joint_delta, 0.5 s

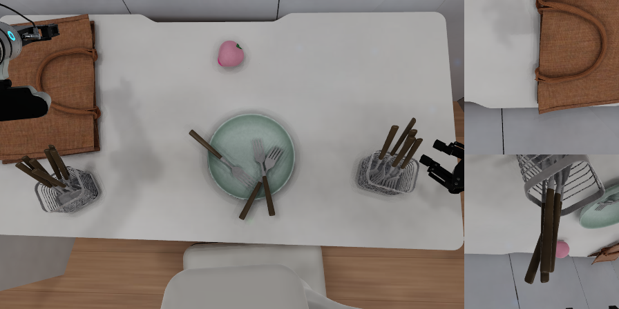R joints -18 87 -68 -77 119 84 -259, 273 -325 242, 62 69 -39, -67 72 21, 37. L joints -60 -40 148 91 -71 -52 125, 506 389 303, 58 20 -79, -11 98 17, 61. Camera 158 -9 889, 18 6 -98, -1 -100 -6

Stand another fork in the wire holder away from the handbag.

R540509453439449521423502 L500500500500500500500501
